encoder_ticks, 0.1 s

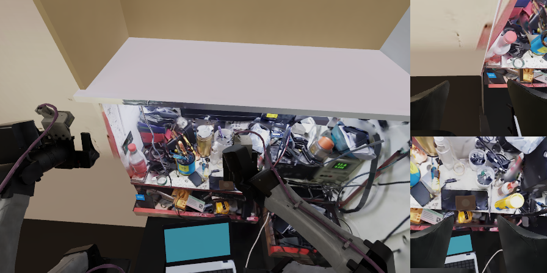R joints 38 75 63 -32 31 20, 318 -161 211, 80 -3 -60, 3 -99 10, 65. L joints 16 57 76 -52 14 8, 268 351 326, 84 0 -54, 0 -100 1, 87. Camera -80 -44 823, 67 2 -74, 6 -100 3
2483,2903,2764,1683,2405,2274,65,2228,2696,2910,1451,2202,2139,87

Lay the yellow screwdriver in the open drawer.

2535,3076,2822,1777,2489,2348,56,2228,2696,2910,1451,2202,2139,87
